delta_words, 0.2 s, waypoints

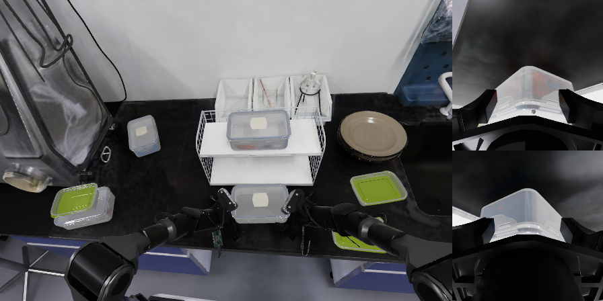R 97 756 307, -55 73 40, -59 0 -81, 86. L -64 762 311, 55 75 36, -55 1 83, 85. Camera 813, -10 79 61, 99 13 0

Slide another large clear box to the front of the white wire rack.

R right 2 near 7 tipnear 1 ccw 1 tipleft 1 L right 43 up 27 near 8 tipaway 2 cw 9 tipright 6 open 1
